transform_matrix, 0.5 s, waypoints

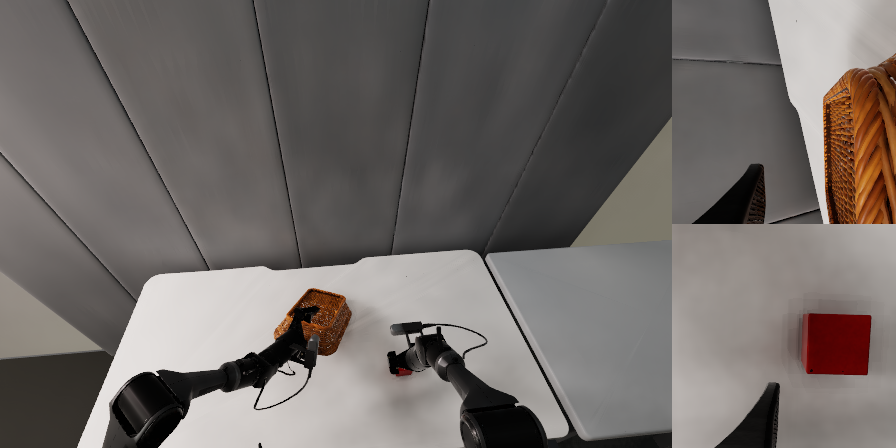R 270 -281 109, 26 2 -97, 5 -100 -1, 88. L 367 -17 173, 68 -60 -42, -42 16 -89, 99. Camera -62 -65 1009, 70 -4 -71, -6 -100 -1
right matrix: 0.964 0.051 0.259 0.270 0.047 -0.999 0.020 -0.281 0.260 -0.007 -0.966 0.109; gripper: 0.088
left matrix: -0.604 -0.418 0.679 0.367 -0.784 0.156 -0.601 -0.017 0.145 -0.895 -0.422 0.173; gripper: 0.099

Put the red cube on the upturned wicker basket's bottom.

right matrix: 0.964 0.051 0.259 0.270 0.048 -0.999 0.020 -0.282 0.260 -0.007 -0.966 0.108
left matrix: -0.538 -0.614 0.577 0.316 -0.806 0.174 -0.565 0.007 0.247 -0.770 -0.589 0.102; gripper: 0.100
